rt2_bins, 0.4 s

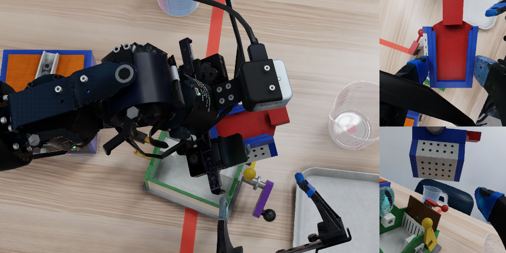R 234 -84 198, 83 44 35, 36 -89 29, 89. L 285 -43 268, 18 -47 -86, -95 -32 -2, 49. Camera 57 -20 913, 33 4 -94, 13 -99 0

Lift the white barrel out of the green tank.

0 132 131 137 147 120 126 1 127 126 128 126 128 128 170
